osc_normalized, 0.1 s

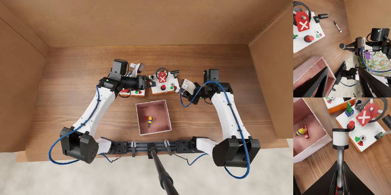R 280 -190 171, 22 45 -87, 88 -48 -2, 11. L 306 5 265, 9 -90 -43, -23 -44 87, 57. Camera 31 33 899, 31 -1 -95, -2 -100 0

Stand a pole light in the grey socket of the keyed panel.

[0.005, 0.094, 0.036, 0.028, -0.016, 0.012, 1.00, 0.000, 0.000, 0.000, 0.000, 0.000, 0.000, -0.20]
